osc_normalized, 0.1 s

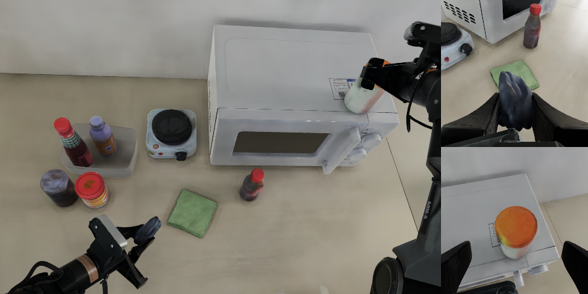R 407 -406 414, 72 -19 -67, -26 -97 0, 98. L 188 77 140, 56 -65 -51, -76 -65 0, 28. Camera 0 -4 881, 48 -11 -87, -5 -99 10

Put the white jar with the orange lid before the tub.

[0.004, 0.001, -0.005, 0.001, 0.004, 0.001, -1.00, 0.000, 0.000, 0.000, 0.000, 0.000, 0.000, 1.00]
